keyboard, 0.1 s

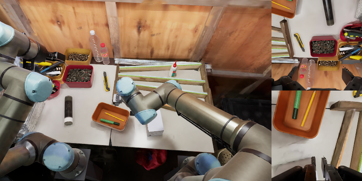R 2 838 413, 12 97 20, 6 -21 98, 15. L -370 573 518, 5 88 48, -100 2 7, 88. Camera 1007, 1 85 53, 100 -1 0

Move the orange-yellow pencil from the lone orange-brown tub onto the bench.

R> a20 f13 s3 e5 j1
